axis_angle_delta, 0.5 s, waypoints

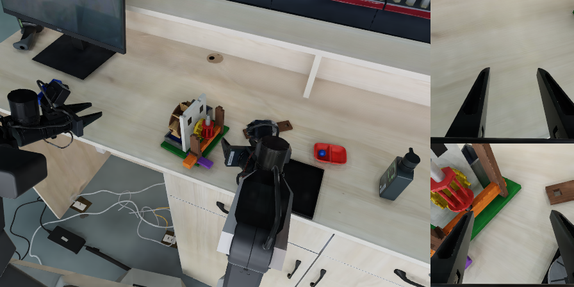R 384 -293 69, 84 45 -30, 38 -88 -27, 71. L 404 107 76, 83 -49 -27, -51 -86 -1, 45. Camera -140 -330 704, 62 11 -78, 20 -98 2

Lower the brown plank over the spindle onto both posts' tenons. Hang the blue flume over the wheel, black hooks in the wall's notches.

right position: 6.0 -4.7 -2.6; rotation: -0.30 0.51 -0.81 34.4; gripper: 7.2
left position: 1.6 17.5 -3.0; rotation: 0.07 0.22 0.97 19.7; gripper: 4.5
